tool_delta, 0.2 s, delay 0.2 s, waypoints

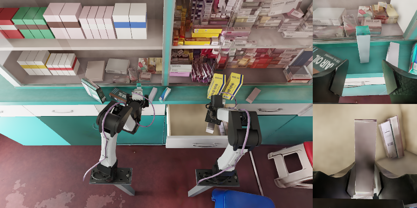R 335 1000 493, 21 88 42, 94 -6 -35, 37. L -115 914 626, 4 6 100, 100 2 -4, 74. Camera 1185, -1 85 53, 100 1 0

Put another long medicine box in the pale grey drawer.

R504513545519504479494 L501500500500500500499
